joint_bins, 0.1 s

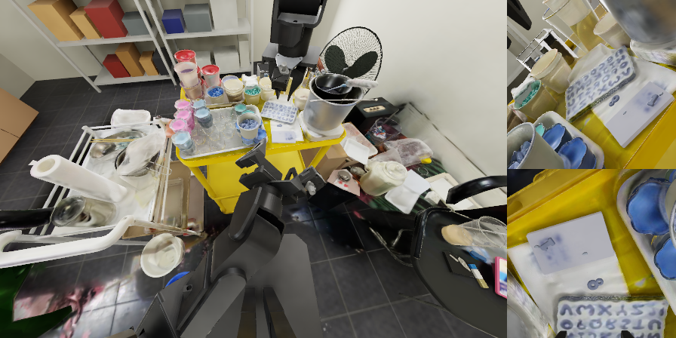R joints -107 15 102 -87 -9 84 -7, 549 -57 181, 2 -2 -100, 34 94 -1, 22. L joints -10 0 -47 134 -47 -12 -49, 397 -33 132, 93 -33 -16, -36 -70 -62, 99. Torso joints 80. Base. Camera 219 26 408, 48 -1 -88, -3 -100 0

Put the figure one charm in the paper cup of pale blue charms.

128 128 148 130 89 107 165 58 128 128 128 128 128 128 128 253 128 128 128 128
